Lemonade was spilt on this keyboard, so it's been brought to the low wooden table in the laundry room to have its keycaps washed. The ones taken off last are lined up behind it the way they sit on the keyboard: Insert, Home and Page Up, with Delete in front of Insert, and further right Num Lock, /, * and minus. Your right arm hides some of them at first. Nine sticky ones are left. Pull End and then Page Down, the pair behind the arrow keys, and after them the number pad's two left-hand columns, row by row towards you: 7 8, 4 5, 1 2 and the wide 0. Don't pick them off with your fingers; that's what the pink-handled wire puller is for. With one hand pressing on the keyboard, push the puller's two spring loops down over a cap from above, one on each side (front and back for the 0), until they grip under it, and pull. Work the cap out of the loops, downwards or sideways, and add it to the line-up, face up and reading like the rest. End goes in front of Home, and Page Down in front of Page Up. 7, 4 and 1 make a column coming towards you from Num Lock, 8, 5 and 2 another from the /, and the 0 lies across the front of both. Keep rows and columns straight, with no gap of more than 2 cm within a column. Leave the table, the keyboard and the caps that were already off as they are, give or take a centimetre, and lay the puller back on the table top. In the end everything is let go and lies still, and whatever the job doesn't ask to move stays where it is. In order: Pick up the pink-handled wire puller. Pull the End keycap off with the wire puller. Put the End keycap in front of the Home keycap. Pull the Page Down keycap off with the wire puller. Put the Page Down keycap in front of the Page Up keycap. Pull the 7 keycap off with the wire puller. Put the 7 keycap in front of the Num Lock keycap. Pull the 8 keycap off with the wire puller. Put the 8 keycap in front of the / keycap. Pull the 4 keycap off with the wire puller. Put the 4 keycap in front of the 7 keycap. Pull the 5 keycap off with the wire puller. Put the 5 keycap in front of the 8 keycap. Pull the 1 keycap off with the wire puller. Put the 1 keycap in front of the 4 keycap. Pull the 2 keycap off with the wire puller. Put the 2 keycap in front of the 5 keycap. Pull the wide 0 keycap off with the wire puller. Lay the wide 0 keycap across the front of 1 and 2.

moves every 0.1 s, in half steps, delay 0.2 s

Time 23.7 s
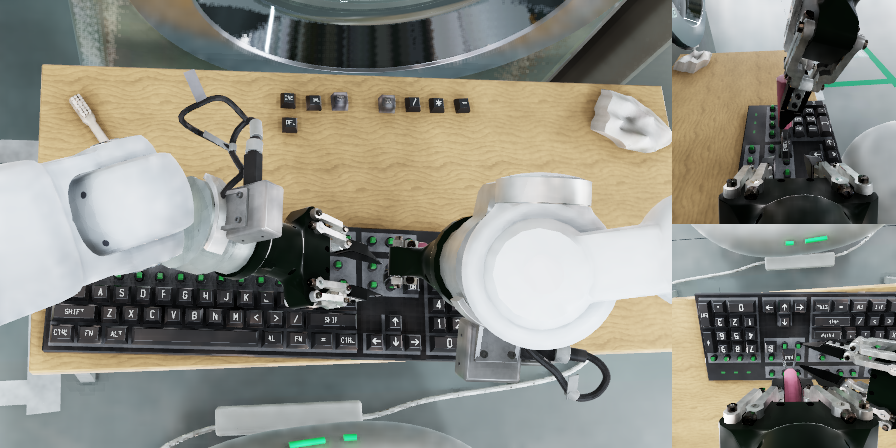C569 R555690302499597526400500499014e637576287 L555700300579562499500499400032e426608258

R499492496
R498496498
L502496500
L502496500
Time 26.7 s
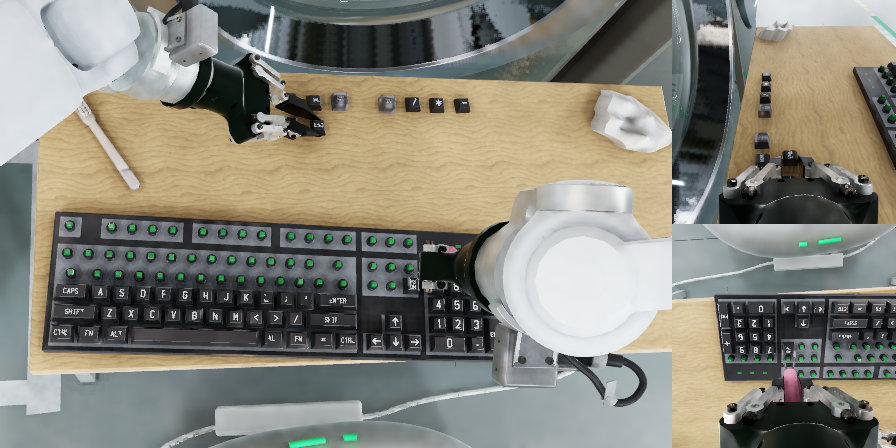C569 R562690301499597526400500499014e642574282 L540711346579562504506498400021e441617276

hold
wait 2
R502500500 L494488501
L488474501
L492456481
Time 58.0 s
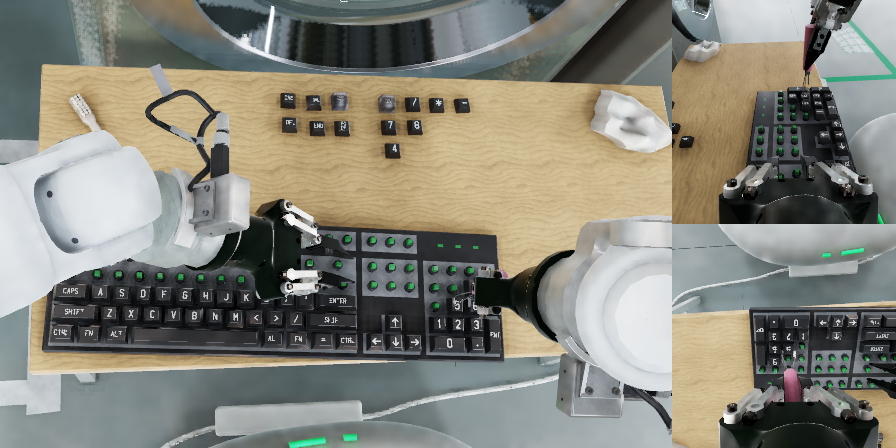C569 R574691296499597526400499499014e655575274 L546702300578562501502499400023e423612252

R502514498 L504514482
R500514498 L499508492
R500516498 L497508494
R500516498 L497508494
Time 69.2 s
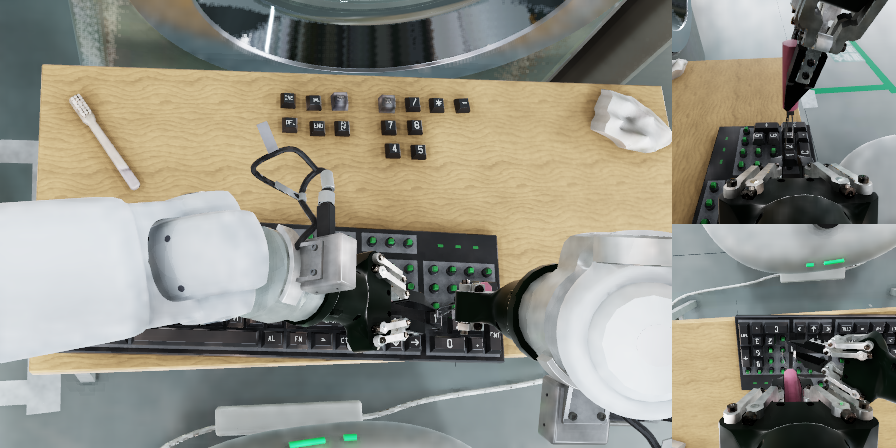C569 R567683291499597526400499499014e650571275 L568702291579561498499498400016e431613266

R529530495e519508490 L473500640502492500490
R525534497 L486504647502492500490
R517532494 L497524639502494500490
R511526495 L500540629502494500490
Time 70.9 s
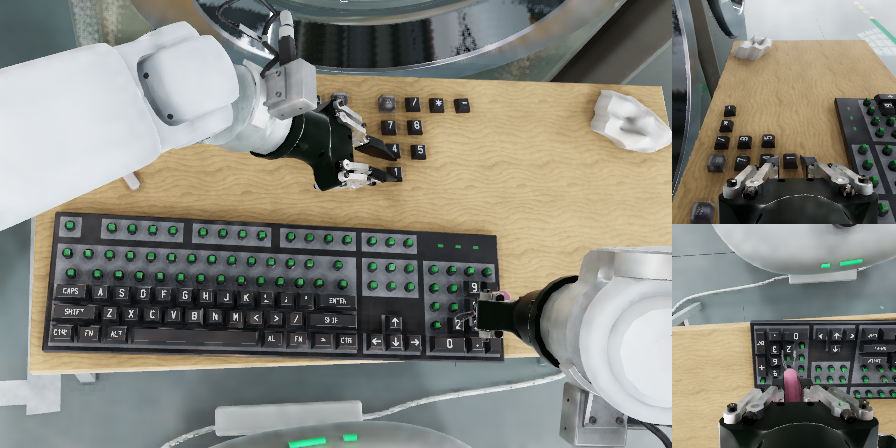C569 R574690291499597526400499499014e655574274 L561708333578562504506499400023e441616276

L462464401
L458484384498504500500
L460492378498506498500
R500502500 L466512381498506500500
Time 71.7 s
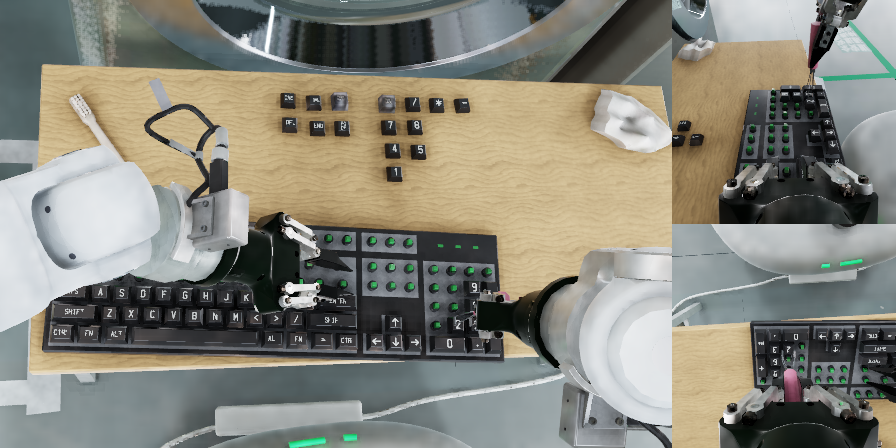C569 R574691291499597526400499499014e655574274 L547703297578562500501499400023e422612251

R500516498 L499508490
R500516498 L497508494
R500516498 L497508494
R500516500 L497508494
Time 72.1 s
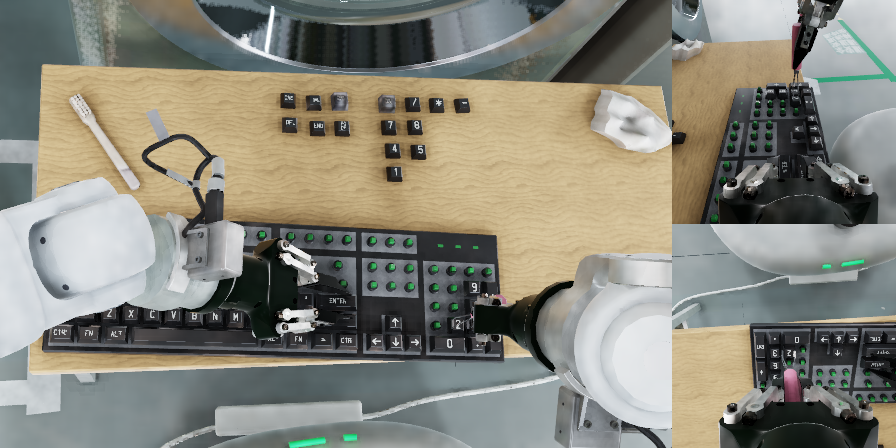C569 R574693291499597526400499499014e654575275 L547705294579561500500500400023e421614249

R500516502 L497508494
R500512502 L497508494
R500508504 L497508494
R498498504 L497508494
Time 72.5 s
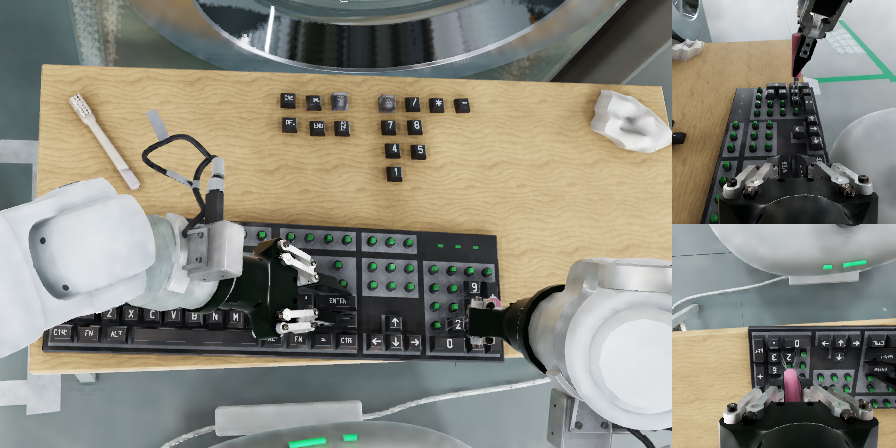C569 R574696291499597526400499499014e652576277 L547705294579561500500500400023e421614249

R498492504 L497508494
R498488504 L497508494
R500488504 L497508494
R497486506 L511490491
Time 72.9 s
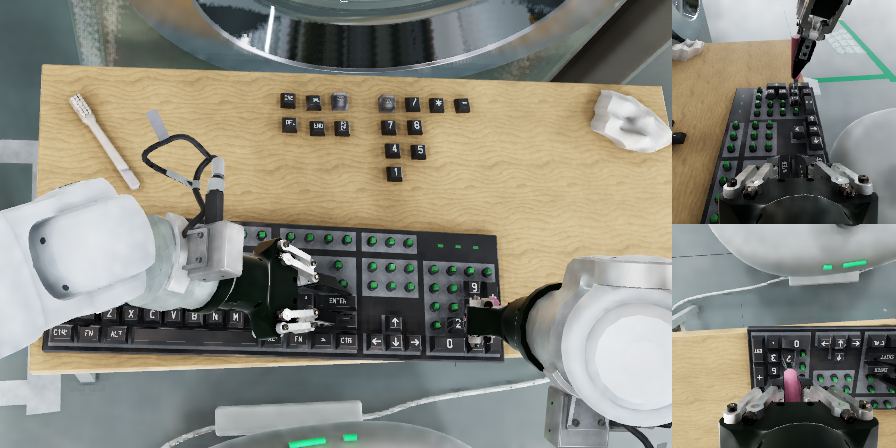C569 R573696291499597526400499499014e652576277 L547705294579561500500500400023e421614249

R497484508 L525472491
R493476507 L560466487500502500510
R492472503 L585466494504502500510
R487472504e505498495 L596480488502504500507
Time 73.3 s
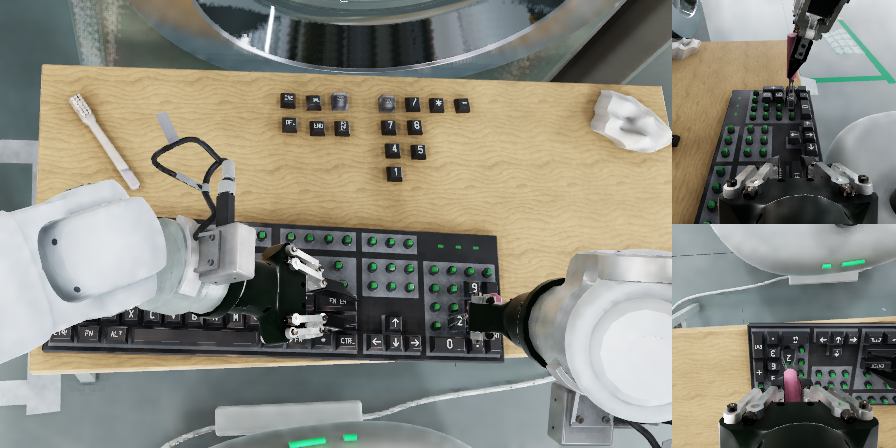C569 R573694291499597525400500499014e652575276 L550703292579562500501498400024e422613251

R488474503e502498496 L598488488
R492480499 L580496492
R496486500 L563496496
R500492500 L532498500
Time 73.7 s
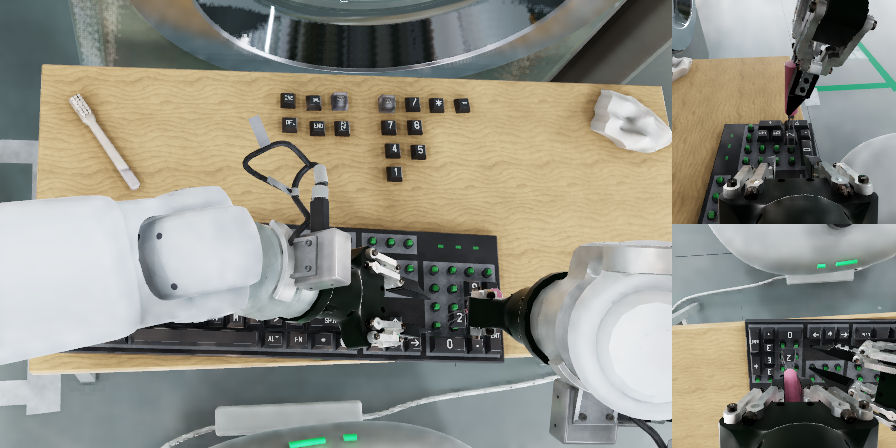C569 R571689291499597526400500499014e653574275 L568700291578562499500499400032e430612264

R500496500 L512496503
L501498506
L501498506
L501496504
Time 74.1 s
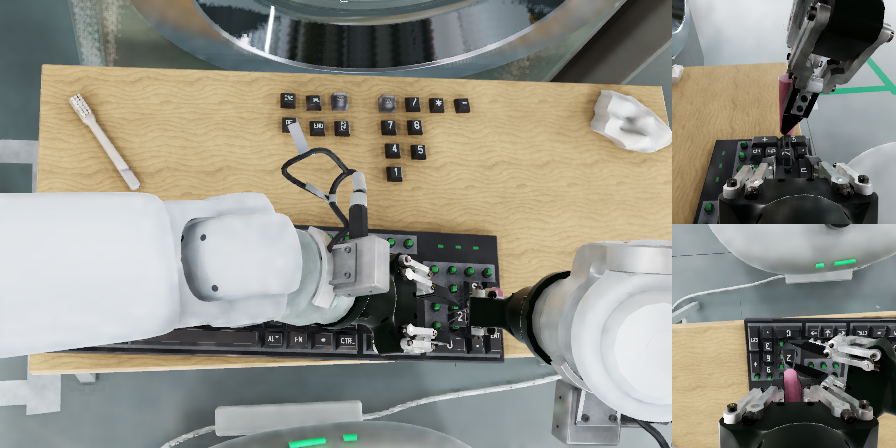C569 R571688291499597526400499499014e653574275 L574700290578562499500499400032e435612270

L502496502
hold
hold
hold
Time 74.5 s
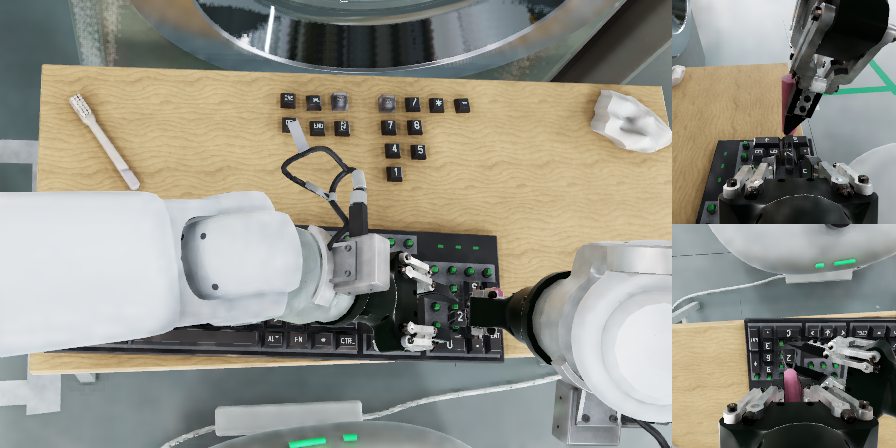C569 R571688291499597526400499499014e653573275 L574700290578562499500499400032e435613270

L500500502500500500477
L500500502500500500477
L500502500500500500483
L500502500500500500493
R500494500 L500506500500500500493
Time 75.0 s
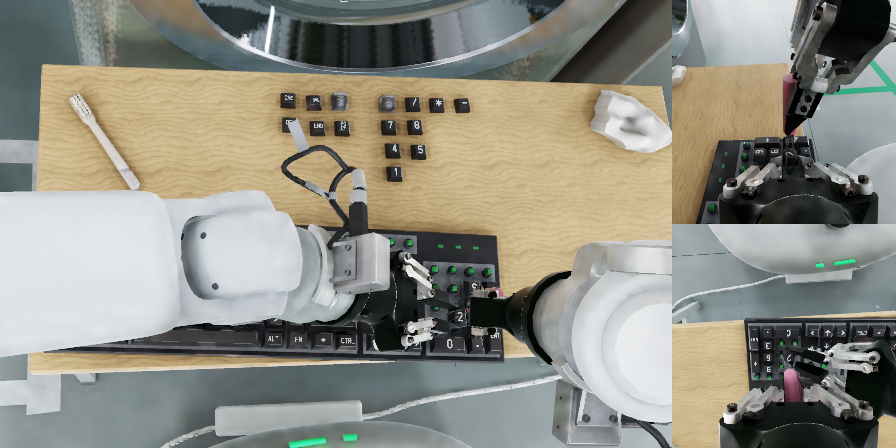C569 R571688291499597526400499499014e653573274 L574700290578562499500499400016e435613270

R500488500 L500510500500500500493
R498480502 L498516500
R498474504 L494522501
R498478504502486502490 L478516517
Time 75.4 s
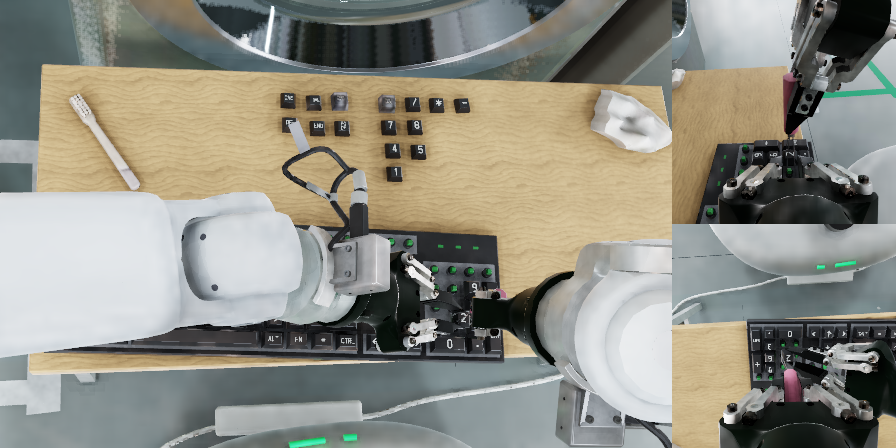C569 R572687291500597525400500499014e654573273 L575699290579561499500499400016e435613270

R500488500502470502490e531504474 L466504534500498500490
R499496494500456502490e544518471 L460500582
R501502488500450500490 L464500612500494500490
R500508486500444502490 L481504643502492500490
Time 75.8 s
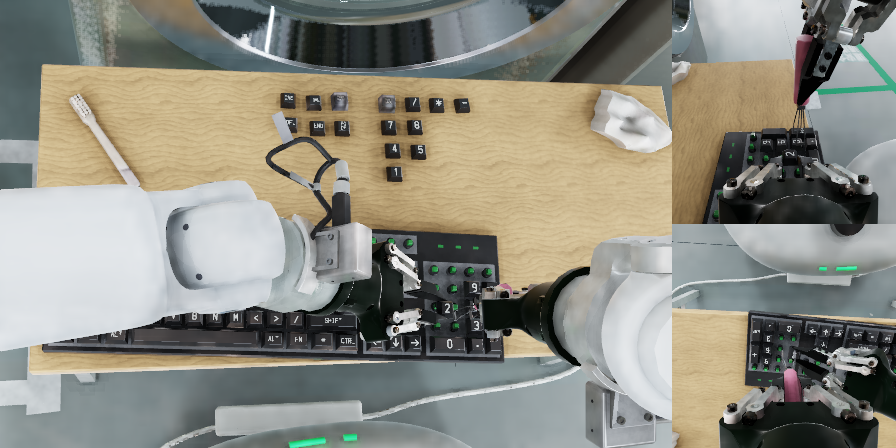C569 R571683291495596526401499483014e659574269 L571701294579561499500498400016e434613269

R498512482498438502490 L494508646502492502490
R498516482496438500490 L506526636502494502490
R498516486498438500490e548570490 L511540628502494500490
R497516488498438502490e522502468 L506550585
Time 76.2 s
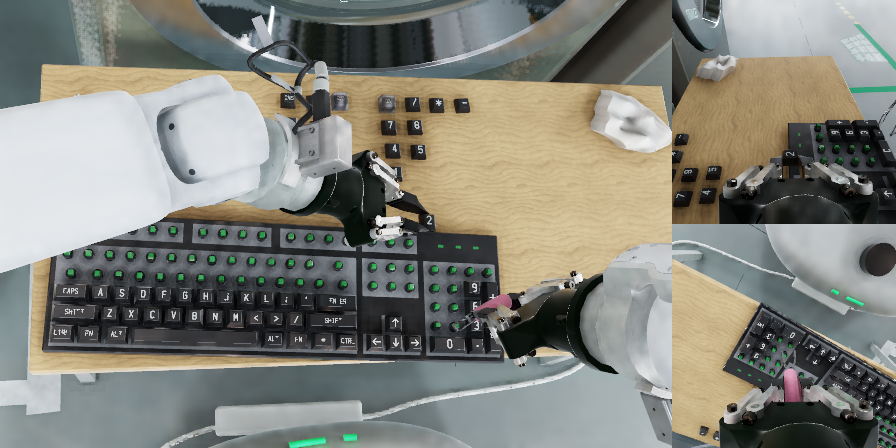C569 R571684288486596523415500447014e668581265 L568702316579562501503498400016e438613273

R495512489498438504490 L500548550
R511520491499436496490 L500532518500498502514
R520528486497430492490e466434478 L500516504500498502507
R520526488497434494490e480474500 L500504500
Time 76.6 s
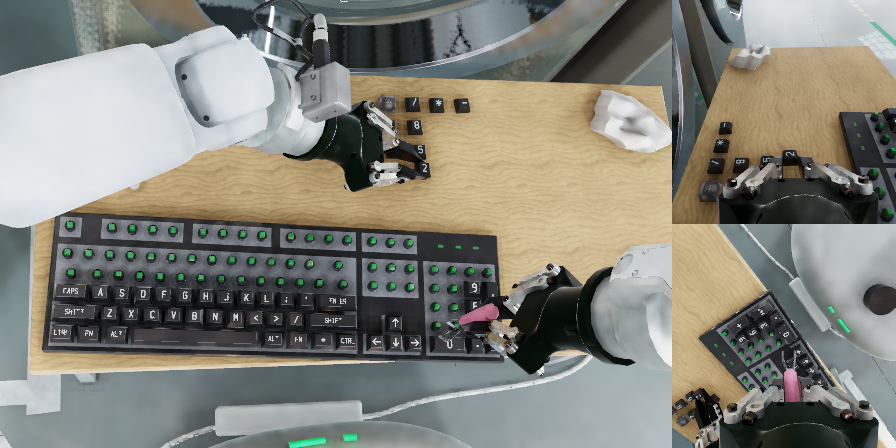C569 R568686285474596514451499413014e672580259 L569710334579561504506499400017e447619281

R513522492497442496490 L499504496
R506514497498462498490 L499504496
R502510500498476498490 L498502498
R502506500498488500490e472466499
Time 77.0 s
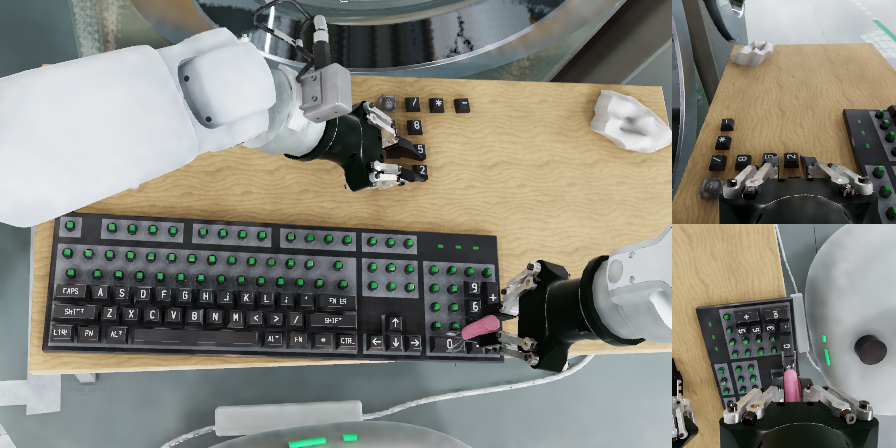C569 R571689283473596502493500400014e668573257 L570711335579562505506499400023e448619282

R502504500e476468495
R508504499
R504504499
hold
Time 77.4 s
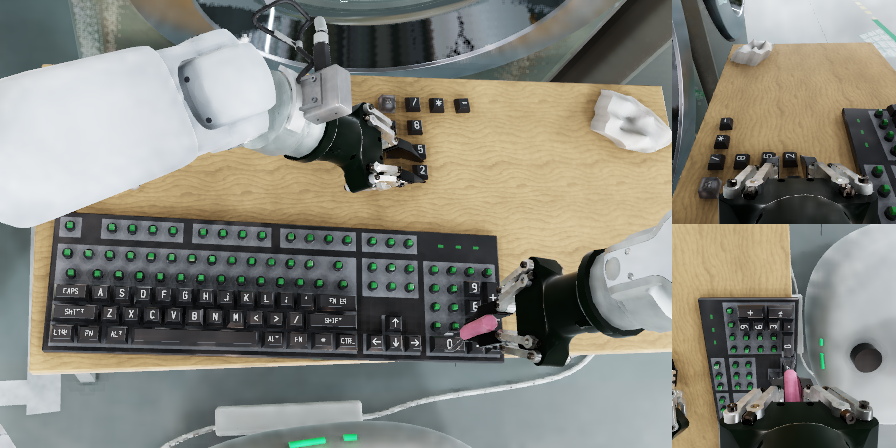C569 R571690284473596499501499400014e665570257 L569712335578562504506499400023e448619282

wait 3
R504500500 L496488500
R508500501 L490474499
R506500503e476464485 L484458486
Re463452485 L482450470500502498500
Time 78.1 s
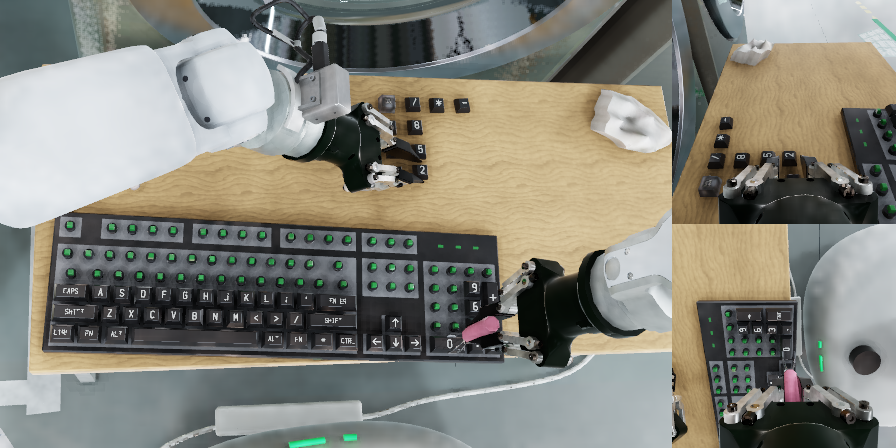C569 R572691283474596498501499400014e664569257 L569711334578562504506499400023e447618281

R508502501 L471454442500504498500
R504502500 L461462423500506500500
Re472472495 L451478407
R498500500e465466492 L452484401500506500500
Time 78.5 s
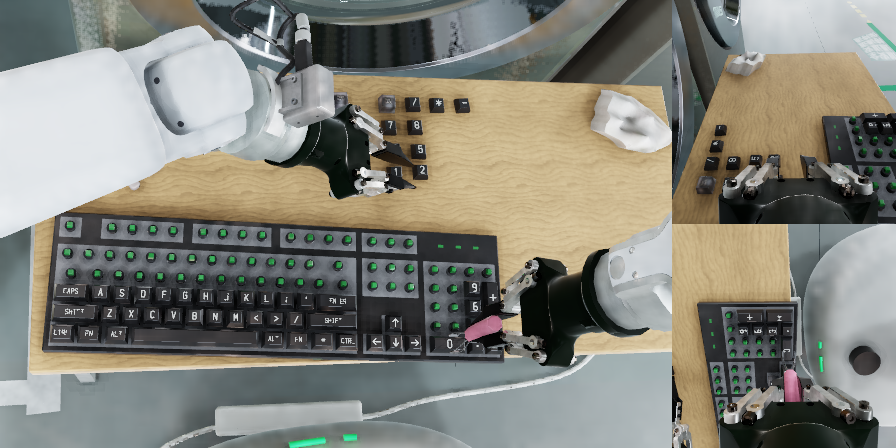C569 R572690283473596498501499400014e660564255 L563702327578562504505499400023e439613274

R504502502 L452496395
R500502502 L454502396498504498500
L462516403
R500500502e473476493 L470526412498504498500
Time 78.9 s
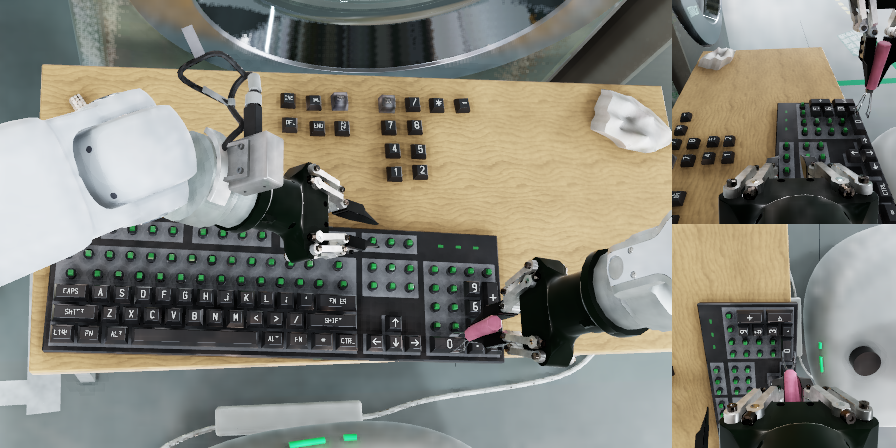C569 R572691283474596498501499400014e656560254 L552700309578562502503500400023e427611259

R500506500e470474494 L487526438
R504512499 L497526459
R500514496 L502514482
R499516496 L501508490
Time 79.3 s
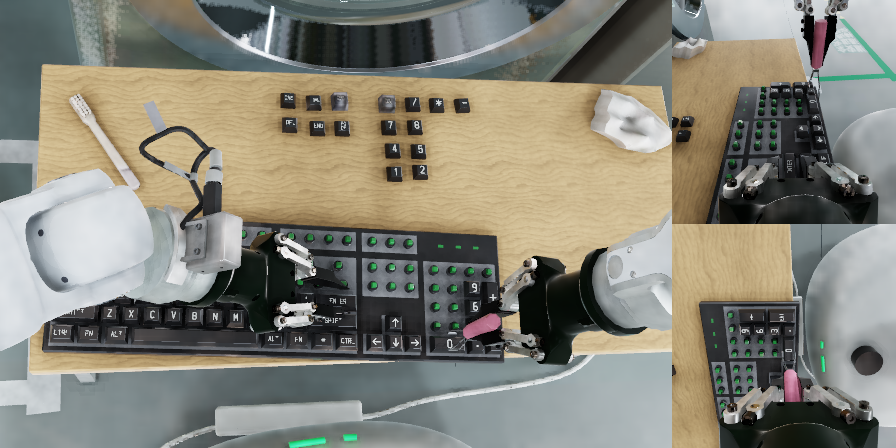C569 R572691284473596499501499400014e654558254 L546705294579561500501499400023e421613249

R499518496 L499508494
R500518496 L499508494
R500516496 L499508494
R500516498 L499508494
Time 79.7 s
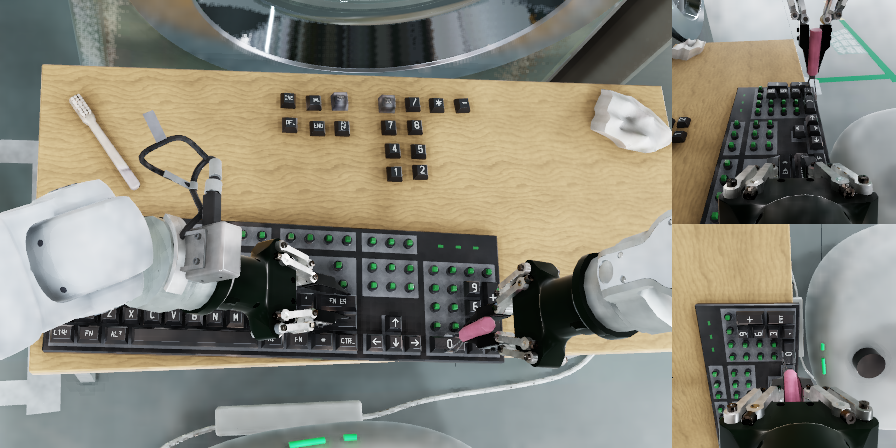C569 R572694284473596499501499400014e653559256 L547705294579561501501500400023e420614248

R500512500 L499508494
R500508502 L499508494
R500500504 L499508494
R500492502 L499508494
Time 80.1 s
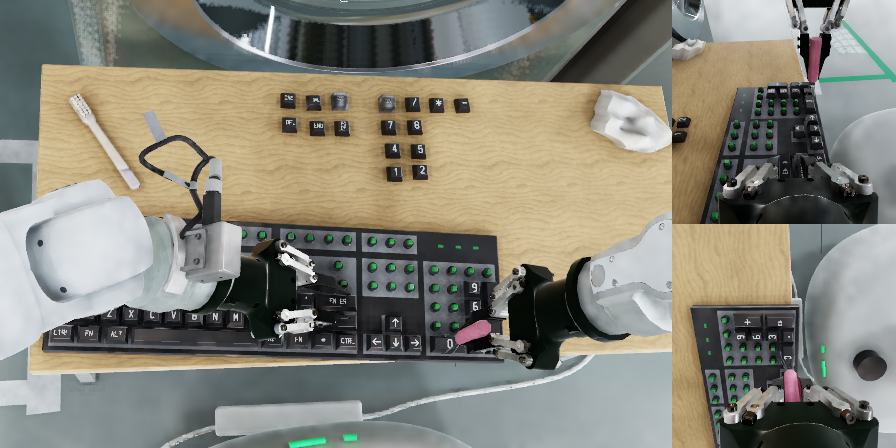C569 R572697284473596498501499400014e652559259 L547705294579561501501500400023e420614248

R500490502 L499508494
R500490504 L499508494
R498488504 L507492489
R498486504 L516474482
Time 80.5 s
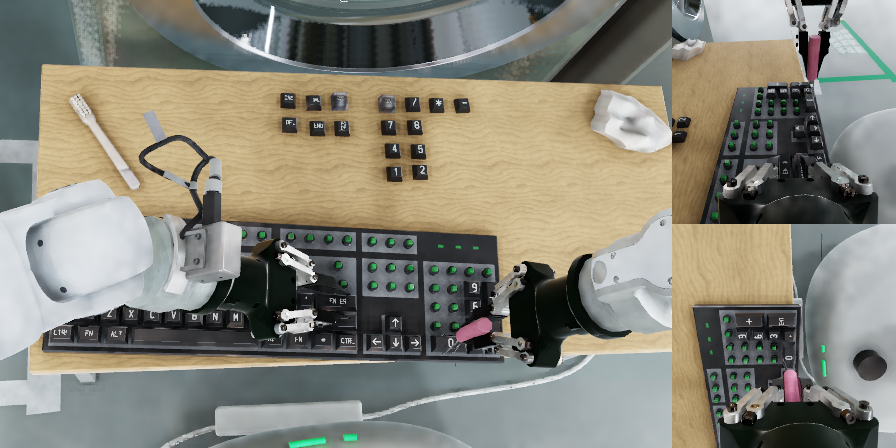C569 R572696284474596498501499400014e652559258 L547705294579561501501500400023e420614248

R494478503 L544466471500504502510
R492474501e487480478 L566468470502502500510
R488472501e482478480 L581480466502504498507
R488476499 L583490468
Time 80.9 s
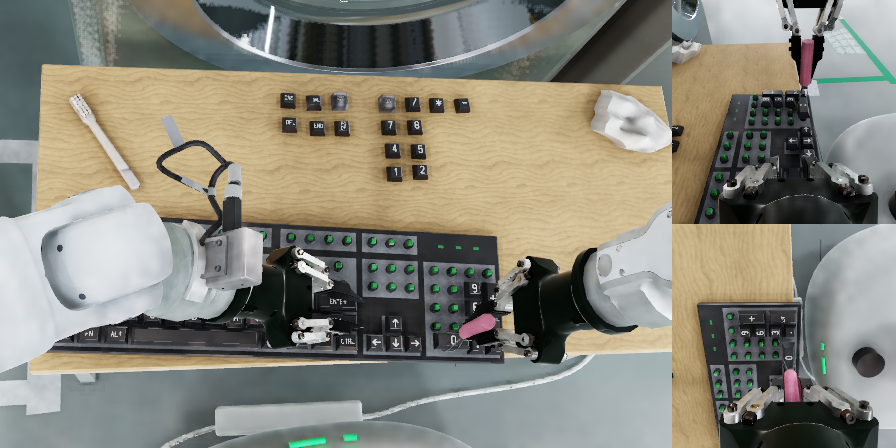C569 R571692284474596498501498400014e652558256 L552701290578562500502499400028e421613250

R490484499 L569498476
R494488497 L554498484
R496494498 L529500493
L512498497
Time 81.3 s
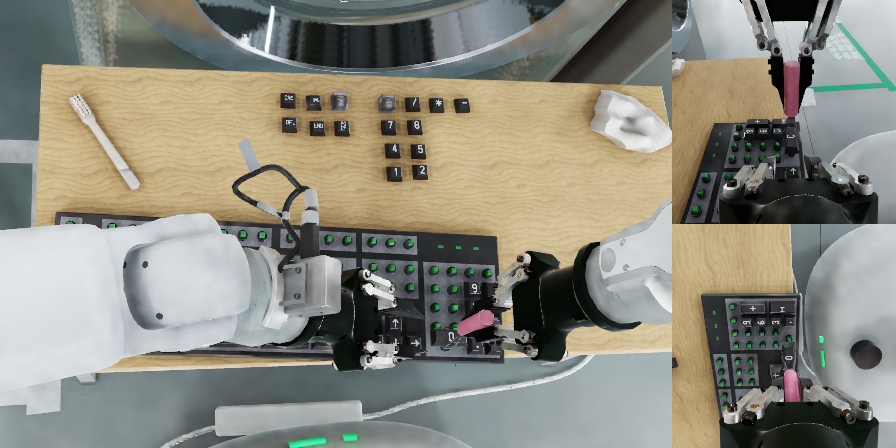C569 R569688284473596499501499400014e650555253 L566700286579562500501499400032e427612260

hold
hold
hold
hold
hold
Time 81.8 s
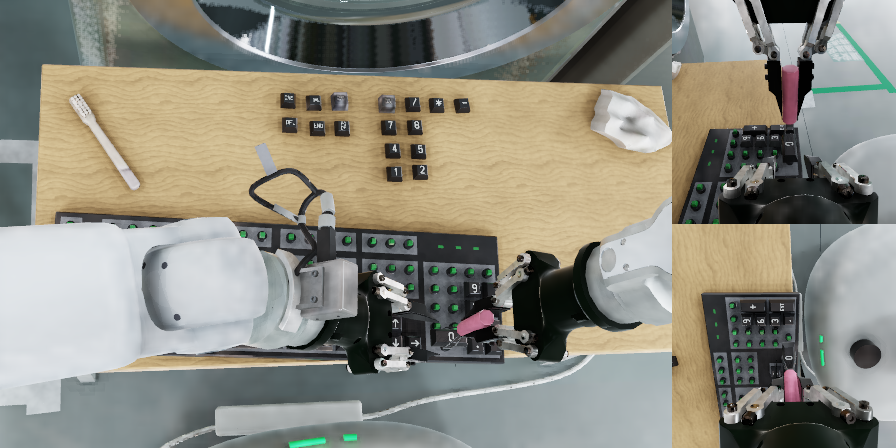C569 R569688284474596499501499400014e650555253 L568700285579562500500499400032e429613263

hold
hold
L500500500500500500477
L498500500500500500477
L498500500500500500483
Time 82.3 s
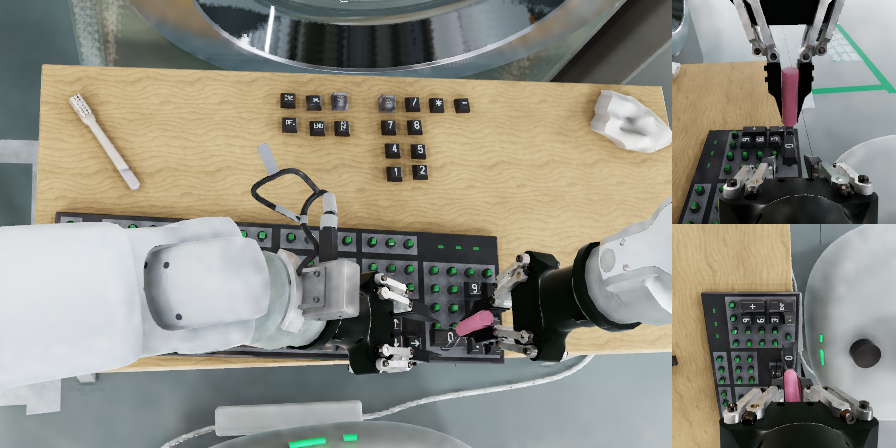C569 R569688284473596499501499400014e650555252 L568699285579562499500499400029e429613263

L498500500500500500493
R504500499e491492493 L492500501500500500493
R506500499e493492491 L484500500500500500493
R514502500 L472502501
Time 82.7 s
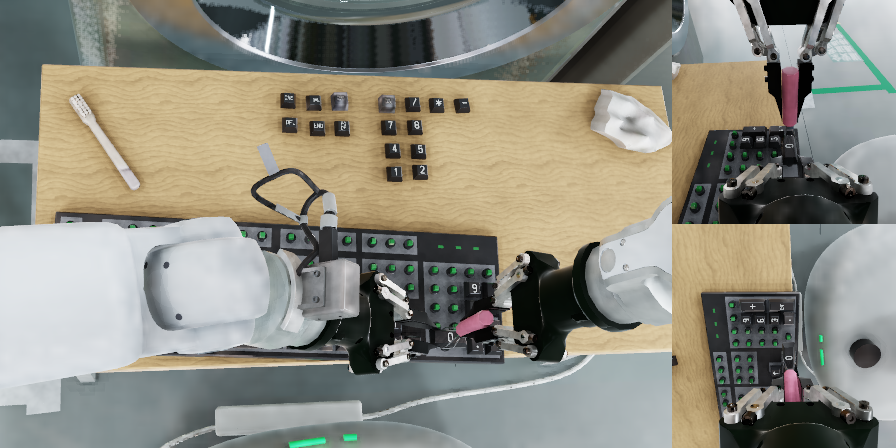C569 R569688284473596498501499400014e650554252 L568699285579562499500499400016e429613262

R518502500 L462502499
R520496502502514500490 L453502524500498500490
R518490504504528502490 L450500548500496500490
R521488509503542506490 L467504593500494502490
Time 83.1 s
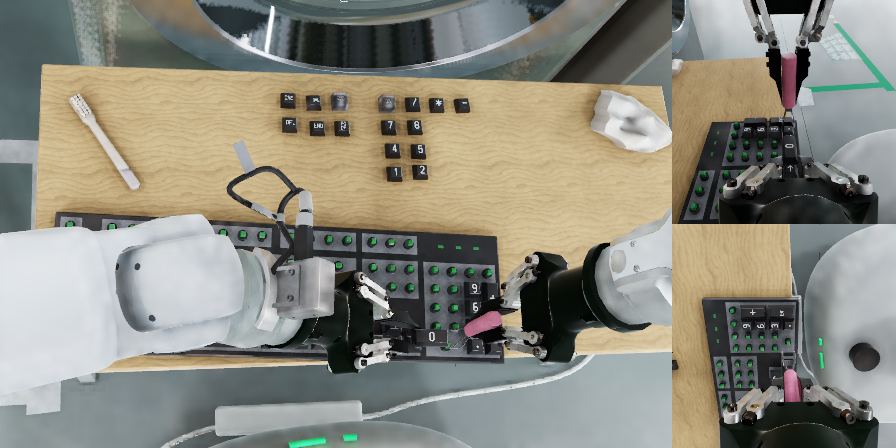C569 R571688284474596499499499400014e650554249 L563699285579561499499499400016e426612258

R524488517503550510490 L488506615500494502490
R525492527502558514490e526504451 L508510630
R522498535502562516490e515500462 L514518629502494500490
R525500539500564514490 L520534619502494500490
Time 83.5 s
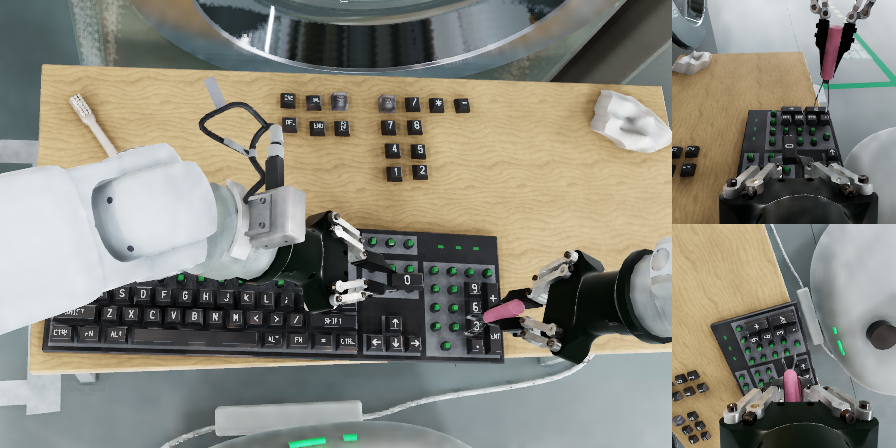C569 R575685288470595511468500405014e656555241 L558700302579562500502498400016e428612261

R525500539496564516490 L521546609
R525498539494560515490 L513550572500496500490
R524498535494558513490 L505546545
R519498528495544509490 L500528516500498500514
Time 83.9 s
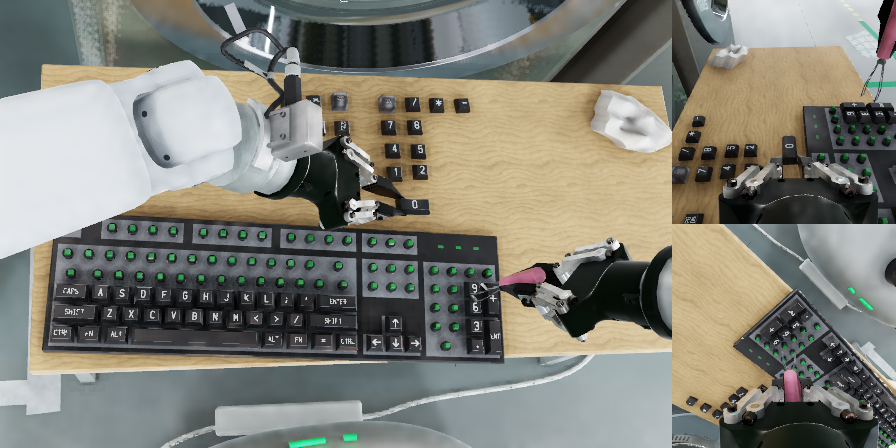C569 R579684296467591525429493430014e659555236 L562707324579562503504499400016e438615273

R514500518495528507490e508506501 L500510504500500500507
R509500511498514504490e510508501 L500502500500500500505
R501500504
hold
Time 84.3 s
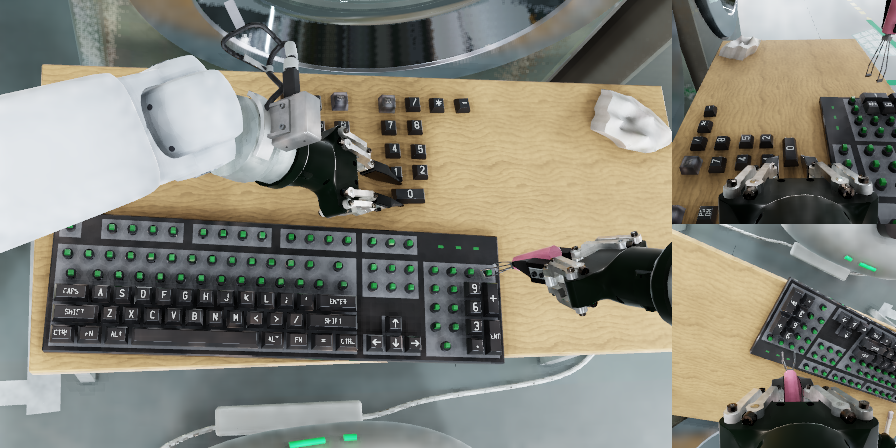C569 R582684301469590530413486452014e659555235 L563711327579561504506499400024e441618276

hold
R503500506498510504490 L494488499
R506500513495520505490 L488476499
R513502524493532509490 L478454495
